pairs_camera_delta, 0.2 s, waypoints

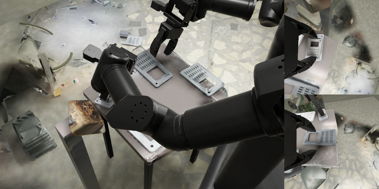R 71 -162 1150, -34 75 57, 71 -19 67, 74. L -122 -7 1078, -23 48 85, 46 -71 53, 73. Camera 873, 0 -60 -80

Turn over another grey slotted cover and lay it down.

R: position x=+0 y=+0 z=+0 rotation rx=+0.1 ry=+0.0 rz=+0.0 grip=+1 | L: position x=+2 y=+1 z=+3 rotation rx=+0.0 ry=+0.1 rz=+0.0 grip=-11
